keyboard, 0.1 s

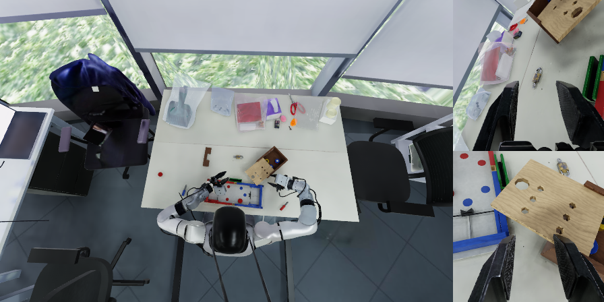R 252 1018 187, -71 62 33, 34 -11 94, 36. L 9 1001 203, 75 27 61, 26 73 -64, 37. Camera 1122, 1 95 32, 100 -1 0

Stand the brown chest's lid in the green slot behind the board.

R> d6 f4 s10 k1 e2 j3 L> d14 f1 s2 i4 j1
